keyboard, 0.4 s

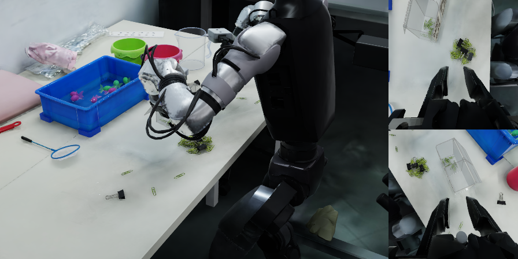R 68 648 1370, -52 80 -30, -43 6 90, 33. L -50 658 1136, 24 87 43, 87 0 -49, 31. Camera 759, 0 52 85, 100 0 0

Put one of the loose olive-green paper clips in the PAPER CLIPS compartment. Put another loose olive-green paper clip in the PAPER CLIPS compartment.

R> d57 f49 w32 i4 e14 l10 L> d11 f39 s85 k5 e9 j3
